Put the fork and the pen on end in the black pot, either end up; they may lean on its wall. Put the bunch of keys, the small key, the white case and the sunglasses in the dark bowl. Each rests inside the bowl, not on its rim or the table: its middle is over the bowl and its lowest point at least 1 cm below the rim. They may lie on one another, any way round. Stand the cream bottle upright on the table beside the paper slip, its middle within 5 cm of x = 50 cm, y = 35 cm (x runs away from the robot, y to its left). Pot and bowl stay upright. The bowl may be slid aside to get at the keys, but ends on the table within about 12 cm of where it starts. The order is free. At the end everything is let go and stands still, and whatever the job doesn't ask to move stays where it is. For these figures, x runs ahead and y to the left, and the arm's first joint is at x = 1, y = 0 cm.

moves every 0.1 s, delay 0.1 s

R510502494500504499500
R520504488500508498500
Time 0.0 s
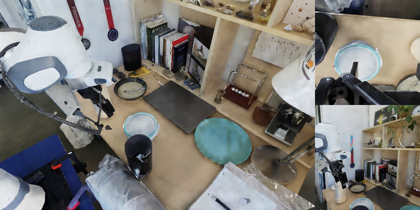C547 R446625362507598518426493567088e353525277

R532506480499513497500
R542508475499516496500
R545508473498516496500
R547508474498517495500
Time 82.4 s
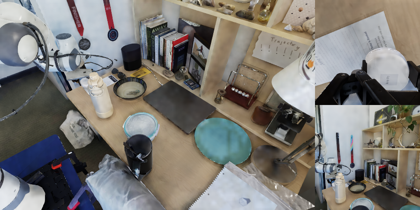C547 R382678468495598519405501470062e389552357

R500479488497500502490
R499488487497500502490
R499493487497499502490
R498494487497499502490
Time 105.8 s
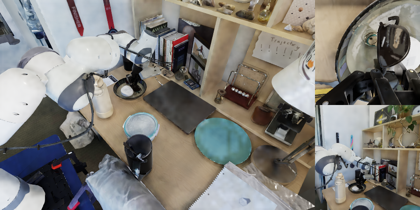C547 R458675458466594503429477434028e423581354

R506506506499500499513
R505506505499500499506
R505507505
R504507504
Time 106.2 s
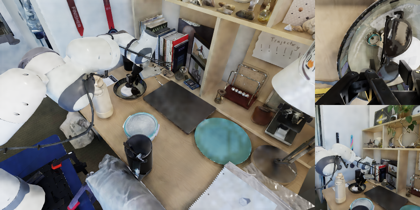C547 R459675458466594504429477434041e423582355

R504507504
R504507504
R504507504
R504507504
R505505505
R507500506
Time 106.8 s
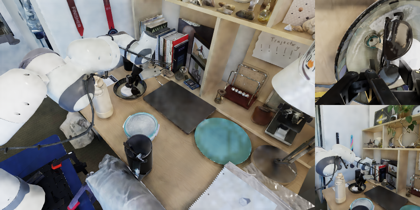C547 R458677458466594502429476434041e423583355

R508495506
R509492505
R509492505
R508493504
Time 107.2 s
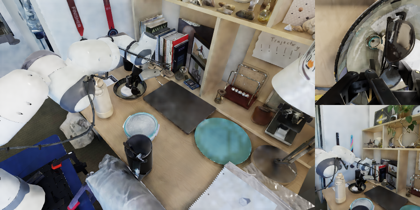C547 R458678458466594501429475434041e423585356

R508493504
R508493504
R508493504
R508493504
R508493504
R508493504
R506494503
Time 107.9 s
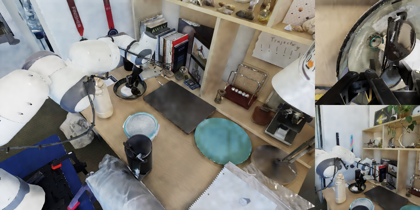C547 R458678459466594502429476434041e423585356

R504495502
R502498501
hold
hold
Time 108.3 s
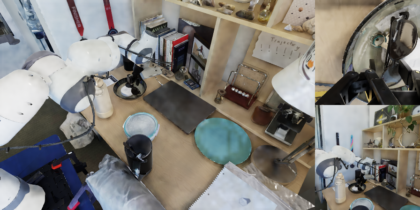C547 R460677460467594503429477434041e423586357

hold
hold
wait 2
R501488499
R503477498
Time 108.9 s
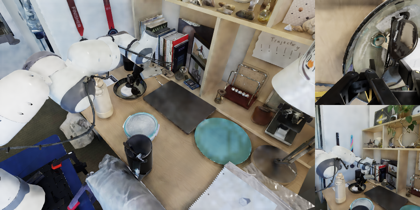C547 R460677460467594503429477434041e422585356

R503458491501503499500
R501443484502506498500
R494433470503510498500
R487431457504514497500
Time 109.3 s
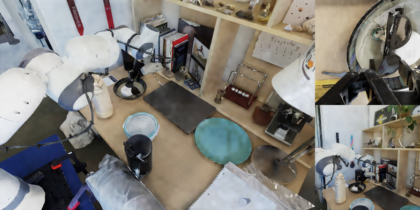C547 R462667460467594506427479435041e422580354

R478434446503515497540
R474458448500511498540
R461470441497510498540
R458474442498510498535
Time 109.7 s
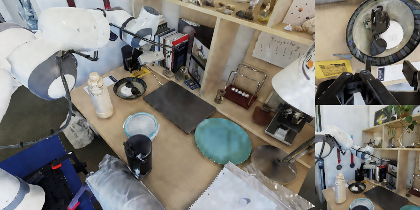C547 R462644452470594516420484442061e419556341

R459462443500511497526
R461451439501511496518
R470463449500509495510
R469464448500509494500
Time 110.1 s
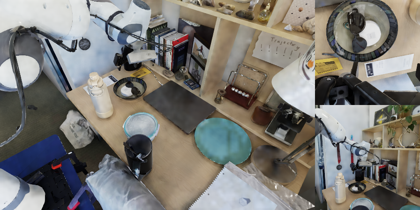C547 R454631440471593520416485448088e410540329

R465468448501511494500
R459466444502512494500
R457473443502513493500
R457481443502513492500
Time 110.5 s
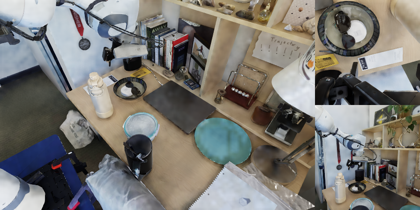C547 R445618430473593526411487456088e395529318

R457490445502513492500
R459503450502514492500
R464511454502513491500
R470517459501512491500
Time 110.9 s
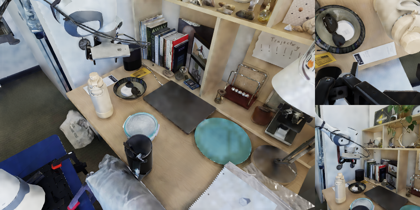C547 R435613422477592532407490464088e378523309

R474518465501511492500
R479517470501509493500
R483516475500508493500
R487516478500507494500
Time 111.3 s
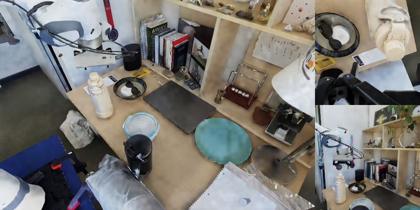C547 R428615415483592536404493472088e365521303

R489516480499506494500
R491515482499506494500
R492515483499506495500
R491515484499506495500
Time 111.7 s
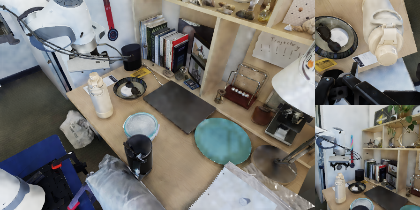C547 R425616413485591538403495475088e360522301

R492514484499506495500
R495513485499505495500
R497511486498505495500
R499511487498504495500
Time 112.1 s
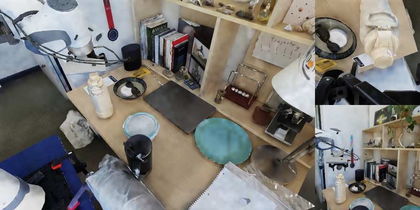C547 R423617412486591539403496477088e358522299

R499510488498504496500
R499511489498504496500
R499511489498504496500
R499511489498504496500
R499511489498504496500
R499510489498504496500
R499510489498504496500
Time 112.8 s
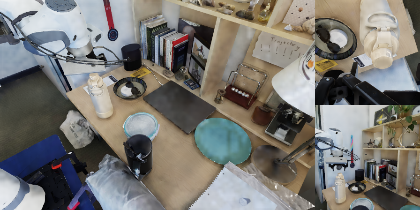C547 R423618411487591540403496477088e357522299

R499509490498503497500
R499508491498503497500
R500507492498503497500
R500507493498503497500
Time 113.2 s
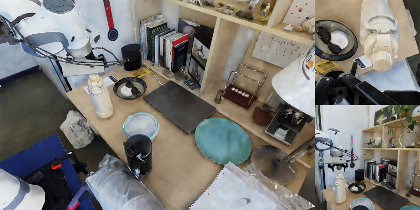C547 R423618411489591540403497478088e356522298

R500507493498503498500
R500507492498503498500
R500507492498503498500
R500507492498503498500
R500507492498503498500
R500507492498503498500
R500507493498502498500
R500505494
R501502496
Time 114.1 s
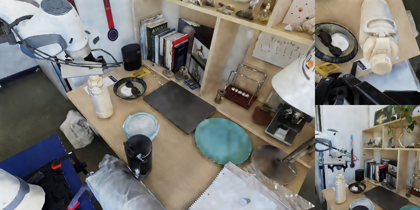C547 R422620410490592539402498480088e355522298

R502501497
R503500498
R503501498
R503501499
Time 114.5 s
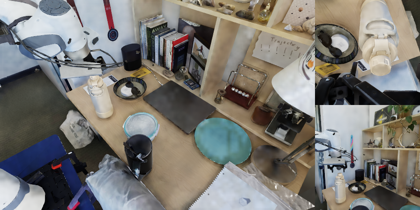C547 R422620409491592539402498480088e355523298

R503501499
R503510501499498499500
R504518503499496499500
R504528507499494499500
R504535510499492499500
R503536513500493500500
